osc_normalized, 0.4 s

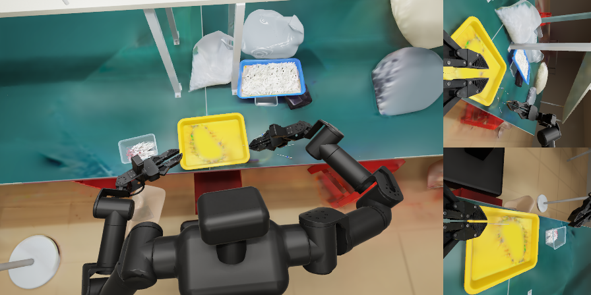R 395 -140 130, -4 74 -67, 100 8 4, 5. L 362 178 194, 52 -80 -29, -81 -57 11, 19. Camera 56 14 1231, 30 -2 -96, -7 -100 -1

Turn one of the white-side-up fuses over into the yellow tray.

[0.119, 0.420, 0.108, 0.601, 0.048, -0.054, 0.97, 0.227, -0.468, -0.032, -0.203, -0.156, -0.482, 0.65]
